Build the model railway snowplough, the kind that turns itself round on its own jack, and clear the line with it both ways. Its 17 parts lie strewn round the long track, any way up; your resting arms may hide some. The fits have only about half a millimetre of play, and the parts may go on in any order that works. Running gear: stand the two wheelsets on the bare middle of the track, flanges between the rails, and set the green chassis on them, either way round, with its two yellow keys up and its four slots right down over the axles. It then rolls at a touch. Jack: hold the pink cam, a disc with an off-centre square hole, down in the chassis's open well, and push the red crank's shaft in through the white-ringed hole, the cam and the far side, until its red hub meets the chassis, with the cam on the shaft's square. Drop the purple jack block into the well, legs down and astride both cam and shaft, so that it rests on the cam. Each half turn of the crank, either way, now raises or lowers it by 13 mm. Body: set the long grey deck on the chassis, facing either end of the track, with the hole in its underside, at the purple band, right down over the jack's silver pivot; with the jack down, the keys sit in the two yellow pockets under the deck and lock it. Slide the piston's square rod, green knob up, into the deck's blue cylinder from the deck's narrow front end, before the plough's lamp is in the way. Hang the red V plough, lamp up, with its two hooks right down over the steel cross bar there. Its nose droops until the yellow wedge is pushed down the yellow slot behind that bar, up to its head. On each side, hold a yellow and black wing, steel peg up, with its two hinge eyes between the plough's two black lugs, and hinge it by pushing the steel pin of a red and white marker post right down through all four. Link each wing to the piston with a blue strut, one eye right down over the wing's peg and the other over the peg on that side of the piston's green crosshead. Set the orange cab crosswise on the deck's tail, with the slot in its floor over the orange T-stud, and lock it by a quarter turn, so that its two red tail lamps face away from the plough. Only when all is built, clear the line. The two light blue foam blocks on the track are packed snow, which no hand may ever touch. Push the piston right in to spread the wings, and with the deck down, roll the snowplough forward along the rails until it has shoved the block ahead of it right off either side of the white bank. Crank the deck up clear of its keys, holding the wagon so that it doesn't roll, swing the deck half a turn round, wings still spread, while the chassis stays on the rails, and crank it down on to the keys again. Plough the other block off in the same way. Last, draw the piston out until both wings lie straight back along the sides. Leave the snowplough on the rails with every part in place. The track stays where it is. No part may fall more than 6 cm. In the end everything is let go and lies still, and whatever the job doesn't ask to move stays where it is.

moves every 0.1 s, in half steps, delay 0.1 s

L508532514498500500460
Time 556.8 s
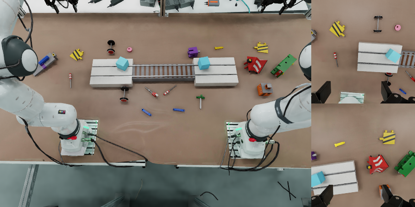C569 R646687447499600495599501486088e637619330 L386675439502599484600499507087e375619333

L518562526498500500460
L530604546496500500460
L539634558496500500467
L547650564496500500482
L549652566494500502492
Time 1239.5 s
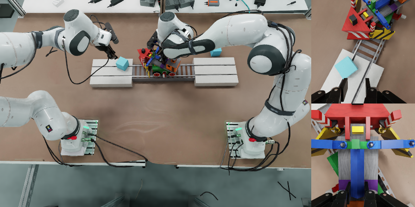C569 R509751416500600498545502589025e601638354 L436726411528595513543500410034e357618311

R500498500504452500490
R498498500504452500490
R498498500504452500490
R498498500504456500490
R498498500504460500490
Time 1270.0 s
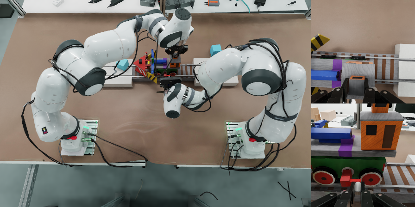C569 R517767398499550587600498503013e587637336 L525735416499599513600500504029e428645340

R482542500498502506490 L500504502
R482540500500502506490
R484538500
R484534500 L504500504
R486530500 L504498504
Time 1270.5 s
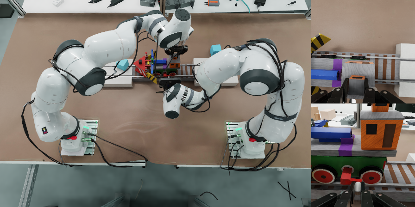C569 R516769398499550587600497502013e586639336 L524736416499599513600501505029e428645340

R486528500 L504498504
R486528500500502506490 L504498504
R488526502 L504498504
R490520502 L504496504
R492514502 L504494504
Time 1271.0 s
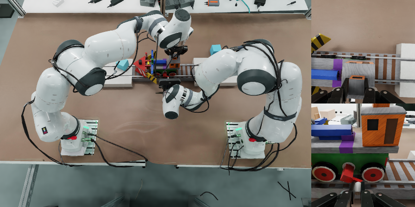C569 R515771398499550587600499502013e585640337 L524737416498599513600501505029e428645340

R496508502 L504492502
R500504502 L504490502
L504490502
L504490502
L504490502
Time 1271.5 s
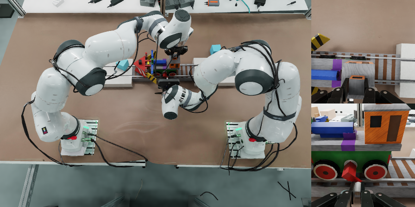C569 R514772398499550587600500502013e584641338 L524737416499599513600501505029e429645340

L502492502
L502494500
hold
hold
hold
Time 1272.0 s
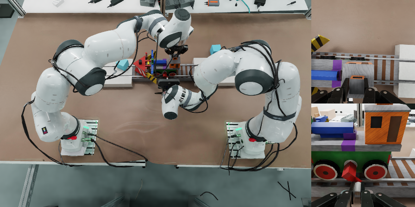C569 R514772398499550587600500502013e584641338 L525736417499599514600500505029e428645340

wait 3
R496504504 L500504498
R490508506 L500508498
R488508506 L500508498
R484510506 L500510498
R480510506 L500514498
R478510506 L500514498
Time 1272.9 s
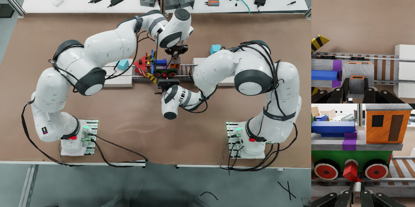C569 R513773398499550587600500502013e583642338 L525736417499599514600500505029e428645340

R476508506 L500514498
R476506506 L500514498
R476504506 L500514498
R480502506 L500514498
R484502506 L500512498
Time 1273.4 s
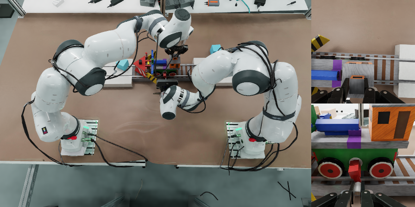C569 R511774398498550586600501502013e582643338 L525736417499599514600500505029e428645340

R486500506 L500510500
R488500506 L500506502
R490500506
R492500504
R496500504
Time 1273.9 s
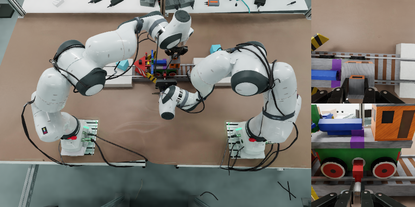C569 R509774398498550587600501502013e581644339 L525738416499599513600501504029e429646340

L502496502
L502496504
R504500504 L502496504
R504500504 L502496504
R504500504 L502496504
R504500504 L502496504
R504500504 L502496502
R504500504 L502496502
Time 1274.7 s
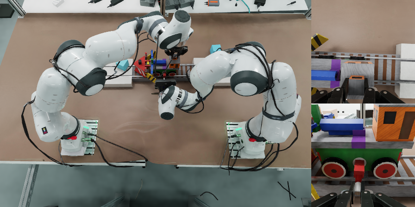C569 R509774398498550587600501502013e581645339 L525738416499599513600501504029e429646340

R504500504 L502496500
R504500504
R504500504
R504500504
R504500504
R504500504
R504500504
R504500504
R504500504
R504500502498502498516
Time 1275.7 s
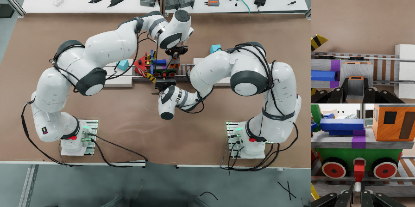C569 R509774398498550587600500502013e581645339 L525737417499599514600500505029e429646340

R504500502498502498516
R504500504498502500516
R504500502498502500506
R502496498
R502494496
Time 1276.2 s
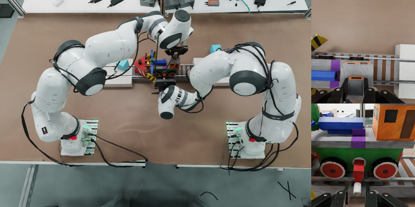C569 R509775399499550587600500502029e580645339 L525737417499599514600500505029e429646340

R500494496
R500494496
R500494496
R500494496
R502494496
R502494498
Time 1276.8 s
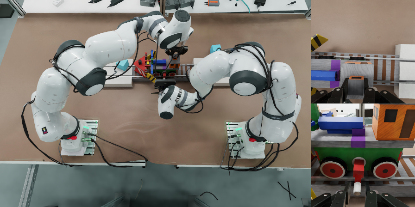C569 R509775399499550587600500501029e580645339 L525737417499599514600500505029e429646340

R502494500
R504494500
R504496498
R504498498
R506500496
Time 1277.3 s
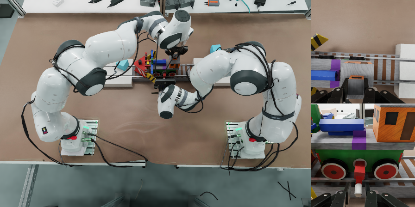C569 R508774399499550586600500501029e581645339 L525737416499599513600500505029e429646340

R506502496
R504502498
hold
hold
hold
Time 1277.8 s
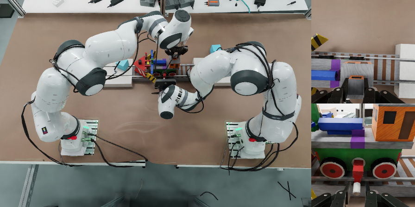C569 R509774399499551586600500502029e581644339 L525737416499599513600500505029e429646340

hold
R500490486
R500482470
R500474458
R502468450
R506460450502500498500
R512456452502498496500
R534444462496492490500
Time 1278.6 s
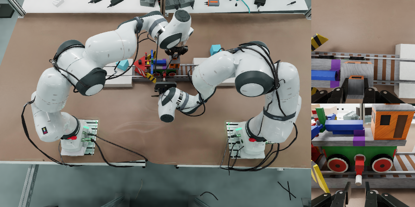C569 R509771391498553585600501502029e584640336 L525737416499599513600500505029e429646340

R554434475488484484500
R580426499478476478500
R602422521470470474500
R618418539468464474500 L482500500
R626420547468462474500 L464500500
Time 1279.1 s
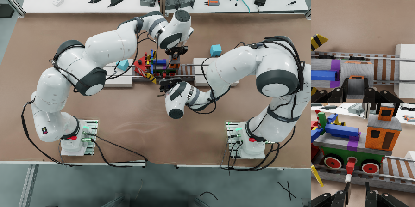C569 R518761388495563577598490515029e598629331 L525737416499599513600500505029e428645340

R626422545468458476500 L444500499
R622426541468458478500 L426500497
R608430537472458482500 L410502495
R596434535476460484500 L400502495
R584444531480462488500 L396502495502506502500
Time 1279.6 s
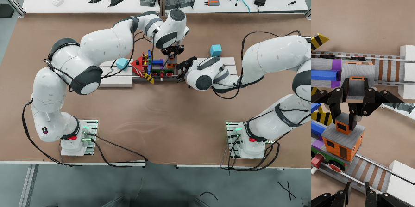C569 R540749397488581558588483543029e622618321 L518737417499599513600500507029e425641339

R574450527482464490500 L396502495502508502500
R568456525482466492500 L396502495502508502500
R566458525484468492500 L398502495502508500500
R564458523484466494500 L400504495504506500500
R564456519482464494500 L400504495504506500500
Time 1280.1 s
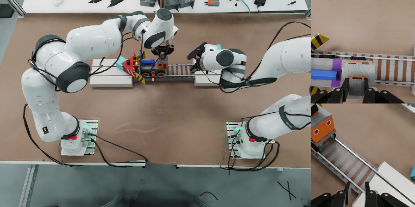C569 R555741403482588543576484563029e634616313 L504737417499599512600501506029e416634337

R564456519482464496500 L400504495504506500500
R568456517480464494500 L400502495502508500500
R564456515480462496500 L400502495502508500500
R562454515480462496500 L402502495502506500500
R556452519482464498500 L402504495502506500500
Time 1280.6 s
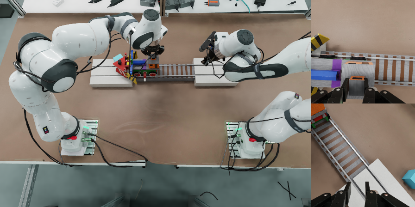C569 R569734408476593529560491579029e650618312 L490737417499599512600501506029e408628334

R552452522482466500500 L404504495502506500500
R542456524484470500500 L404504495504506500500
R534462522486474500500 L402502495504506500500
R518472518490482500500 L402502493502508498500
R504480514494490498500 L404502493502508498500
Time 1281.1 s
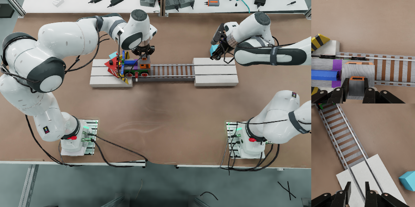C569 R579728411472595516545498589029e662621311 L476737417498599512600502506029e399623332

R496488510496494498500 L404502493502508498500
R494490508 L404502493502506498500
R496490508 L406502493502506498500
R498490510 L406504493502506498500
R498490512 L406504493502506498500
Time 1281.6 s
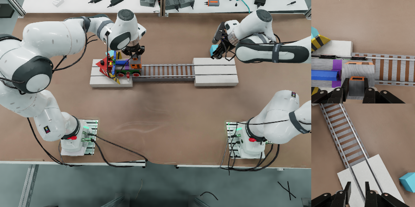C569 R579727411471595514542500591029e663621312 L462737417498599512600502505029e391620329

R500494510 L408504491504506498500
R500500508 L418502491504508498500
R500504504 L428502491502508496500
R500506502 L450502492502508496500
R502506502 L468502492502506496500
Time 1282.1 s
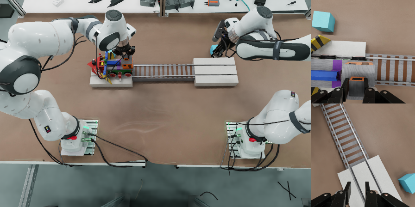C569 R579725412471595512541501591029e663621313 L449737417497599512600502505029e384618326

R502506504 L482502492504506498500
R502506504 L490502494504506498500
R502504504 L492502496504506498500
R500502504 L492502496502506496500
L492500494502506496500
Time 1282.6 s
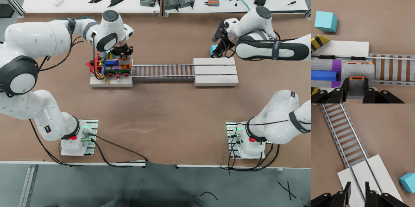C569 R579726412472595512541501591029e663621313 L447737416498599512600502504029e382618325

L492500494
L492500494
L496502494
L498500496
hold
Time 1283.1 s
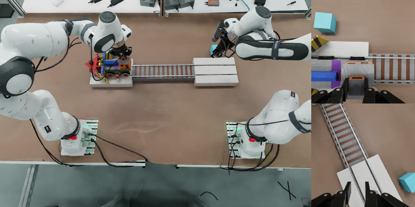C569 R579726412472595512541500591029e662621313 L446737416500599513600500502029e380618324

hold
hold
hold
hold
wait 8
L502500504
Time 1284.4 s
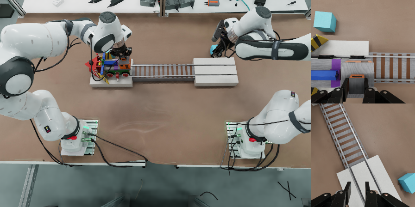C569 R579726413472595513541500591029e662621313 L446737415500599513600500502029e379618324

L520500504
L538502504
L574502503
L604506503
L634508505
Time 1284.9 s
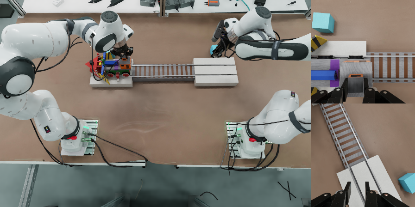C569 R579726412472595513541500591029e662621313 L449736415499599513600501500029e381618325

L654510505
L664510506
L664512506
L660516506498494500500
L654518505498494500500
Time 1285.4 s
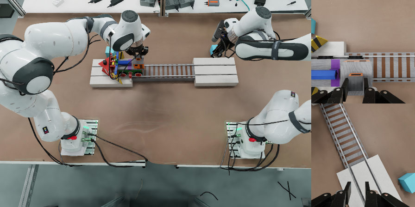C569 R579726412472595513541500591029e662621313 L472735415499599514600501500029e394621329

L652518507498494498500
L650518507498494498500
L650518505496494498500
L648520505496494498500
L636520505496494496500
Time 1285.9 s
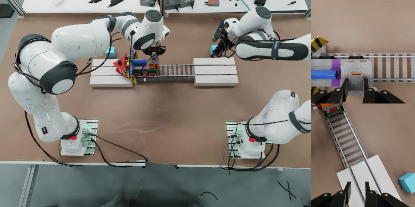C569 R579726412472595513541500591029e662621313 L495735415498599514600502500029e410629333

L624522505496496496500
L600522505496496496500
L582522505496494496500
L554520503496494496500
L536520500496494496500
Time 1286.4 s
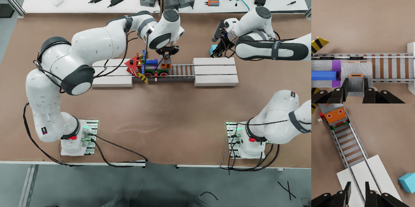C569 R579726412472595513541500591029e662621313 L512735416498599515600502500029e421637337

L524518498496494496500
L518518496496494496500
L518518496496494496500
L518518496496494496500
L516518496496496496500
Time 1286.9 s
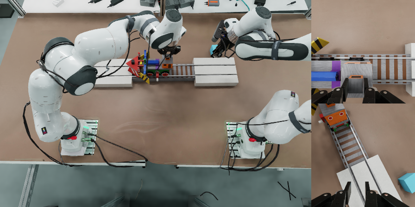C569 R579726412472595513541500591029e662621313 L514735416498599515600502501029e422638337

L514516498
L510512500
L506506502
L504500504
L500496504
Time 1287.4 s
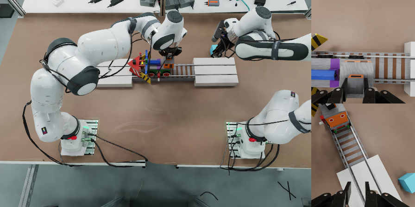C569 R579726412472595513541500591029e662621313 L516738416498599513600501502029e424640338

L500494504
L498494504
L498496502
L496496502
L496496500
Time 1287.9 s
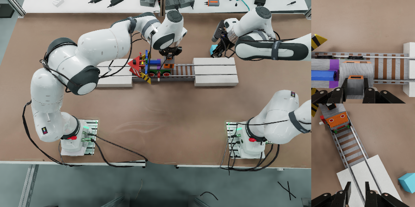C569 R579726412472595513541500591029e662621313 L517738416499599513600501502029e424640338

L496496500
L496496500
L496496498
L496498498
L496498498
L496498498
L496498498
L496498498
L496498498500500502512
L496498498500500502512
L496498498500500502512
L496500498
L494502498
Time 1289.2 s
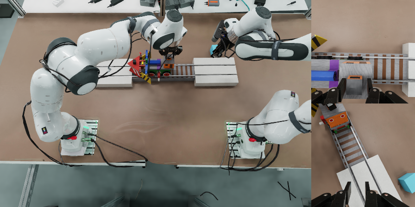C569 R579726412472595513541500591029e662621313 L517737416500599513600500502041e424640338

L494504498
L494504498
L496502498
hold
hold
hold
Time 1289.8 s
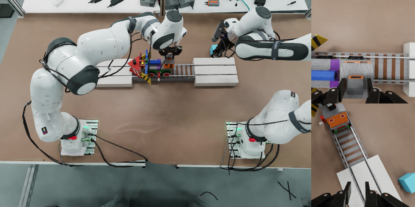C569 R579726412472595513541500591029e662621313 L516738416499599513600501502041e424640338

hold
hold
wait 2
R478500498512482494522 L502480498
R458500496522464488522 L502464496
R430500491536442478521 L490454496
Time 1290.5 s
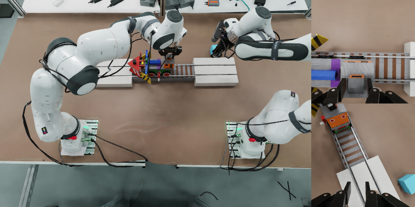C569 R578726412472595514538498592036e662621313 L516737416498599513600501502041e423639338

R412504491546428470508 L478452498498500498500
R400510493552420464500 L462464500496500498500
R396514497552416458500 L446478501494500500500
R398518501550416452500 L416494501490502500500
R398516505550416448500 L392504503488502498500
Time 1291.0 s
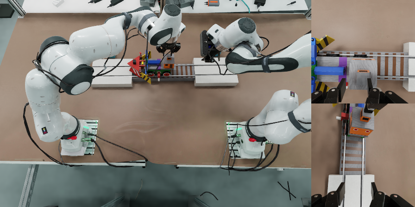C569 R561724409477593529492468594051e655619314 L512729415498599512600502502041e419635337

R396512509549418446500 L368510501484504498500
R392506515549420442500 L356512499482502494500
R388504517547420440500 L370518493482502492500
R386504517547422436500 L388524491484502490500
R388506517545424432500 L430538489490502490500
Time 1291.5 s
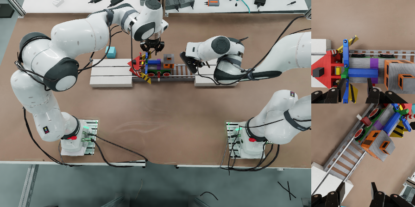C569 R543725405485587547436455563051e641617316 L488731417495600504600505501041e408629336

R388504517545426428500 L466550490494502490500
R390504519543430428500 L494542492496500490500
R394504521541436430500 L508528494498500490500
R406510529537446436500 L512514500498500492500
R416516537533454444500 L514506502498500492500
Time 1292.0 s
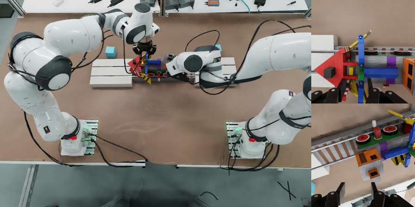C569 R525726404493579561404479517051e624618320 L479737415496600501600504501041e404626335

R440526549524470460500 L516504502498500492500
R459534560518482474500 L516504502498500492500
R477524554512492484500 L512504504500502492500
R488514544510496490500 L506504504
R490502534510496494500 L502506504
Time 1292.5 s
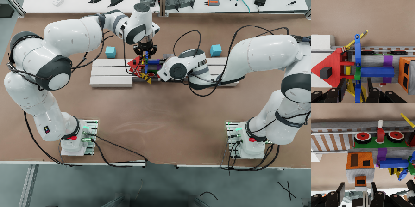C569 R517731407497574567400496500051e612621323 L481737415499600500600501500041e404626335

R492494528510496496500 L498504502
R492494524508496496500
R492496522508496496500
R494498520506498496500
R494502514
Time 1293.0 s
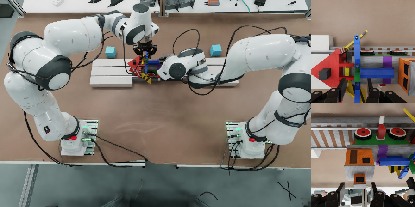C569 R516730410497573569400498499051e610621324 L481737416500600500600500500041e404626335

R494504506
R496502502
hold
R500498496
R502496496
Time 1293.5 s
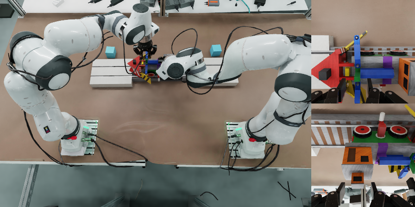C569 R515731412498572570400499498051e609622324 L481737416500600500600500500041e404626335

R504496496
R504498498
R504498498
R504498498
R504498498
R504498498
R504498498
R502498498
R502498496
R502498496
R502498496
R502498496
R502500496
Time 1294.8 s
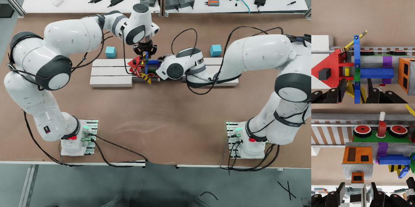C569 R515731412498571570400499498051e609622324 L481737416500600500600500500041e404626335

R504500496
R504502496
R504502496
R504502496
hold
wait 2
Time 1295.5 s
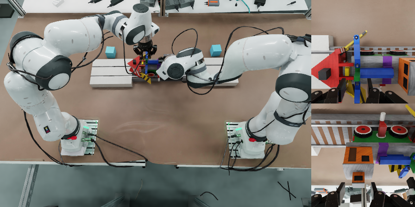C569 R516731411498572570400499498051e609622324 L481737416500600500600500500041e404626335

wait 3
R498506504 L500504500500498502493
R498510508 L500508500500498502493
R498514512 L500512500500498502493
R498516516 L500514500
R496520520 L500518500
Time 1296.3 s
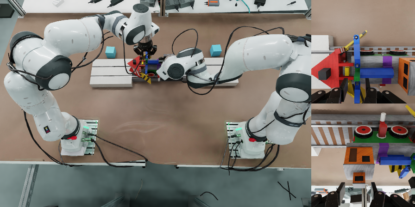C569 R516731411498572570400499499051e609622324 L481738416500600500600500500034e404626335

R496522524 L500520502
R494526528 L500522502
R492530530 L502524504
R490528528 L502522504
R486526528 L502524504
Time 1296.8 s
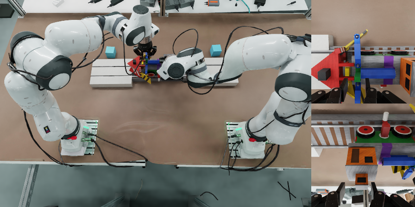C569 R517732412500572569400500500051e609622324 L481739415500600500600500500034e404626335

R484526530 L502526502
R482524532 L502526502
R482520530 L502528502
R480516528 L504528502
R478514526 L504526502
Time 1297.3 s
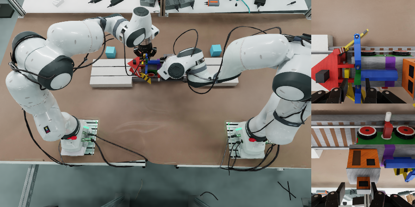C569 R518735413500572569400500500051e608623325 L481742415499600500600501500034e405627336

R478512526 L504522502
R478512526 L504518502
R482512524 L504514502
R486510516 L504512502
R492506508 L502510502
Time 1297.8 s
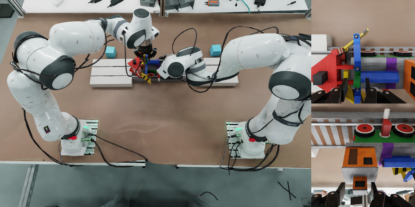C569 R516736416498572570400499499051e606624326 L481744415499600500600501500034e406627336

R496500500 L502506502
R500496498
R504494496
R504494496
R504494494 L502496502
